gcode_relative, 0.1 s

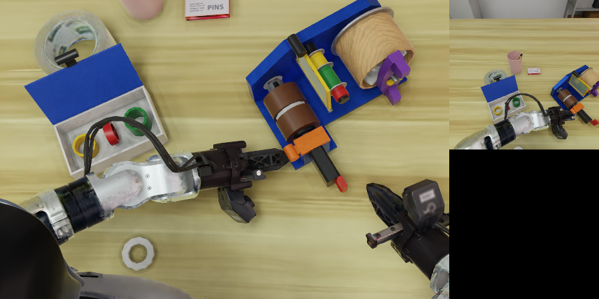R 203 -262 71, 74 55 -39, -45 83 33, 0. L 255 -147 37, 30 -83 -48, -20 -54 82, 0. Camera 1 -204 877, 30 15 -94, 6 -99 -14

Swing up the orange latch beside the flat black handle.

T2 G91 G1 X2.3 Y-4.0 Z7.8 A-0.3 B-1.2 C-1.0 S0.0
